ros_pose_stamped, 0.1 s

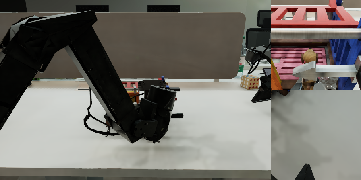R 295 -285 140, 52 37 -77, 57 -82 -1, 0. L 416 -34 57, 97 -1 -22, -1 -100 0, 16. Camera -228 17 343, 95 0 -32, 0 -100 0
right_pose: {position: {x: 0.2952, y: -0.2848, z: 0.1397}, orientation: {x: -0.899, y: -0.278, z: -0.320, w: 0.104}}
right_gripper: {position: 0.0000}
left_pose: {position: {x: 0.4157, y: -0.0339, z: 0.0571}, orientation: {x: 0.782, y: -0.007, z: 0.624, w: 0.004}}
left_gripper: {position: 0.0160}

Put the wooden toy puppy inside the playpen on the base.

right_pose: {position: {x: 0.2952, y: -0.2850, z: 0.1395}, orientation: {x: -0.900, y: -0.278, z: -0.320, w: 0.104}}
left_pose: {position: {x: 0.4305, y: -0.0357, z: 0.0598}, orientation: {x: 0.749, y: -0.006, z: 0.663, w: 0.006}}
left_gripper: {position: 0.0000}
